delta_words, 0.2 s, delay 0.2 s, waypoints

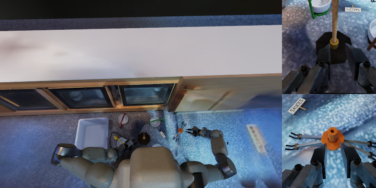R 482 1392 359, -63 71 31, 44 0 90, 22. L -36 1322 242, 63 61 48, 61 0 -79, 22. Camera 1508, 1 87 50, 100 -1 0

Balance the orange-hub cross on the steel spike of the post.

R left 18 down 20 away 8 tipleft 1 open 20 L right 0 tipaway 0 open 1
